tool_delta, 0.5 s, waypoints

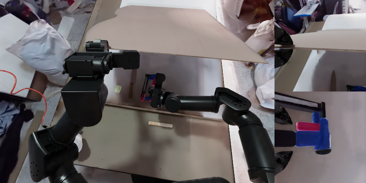R 97 871 370, 12 82 56, 98 0 -21, 59. L -147 425 363, -7 64 76, -6 76 -65, 9. Camera 948, -4 92 38, 100 5 0

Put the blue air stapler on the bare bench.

R495501506500500500501 L501500501500500500491
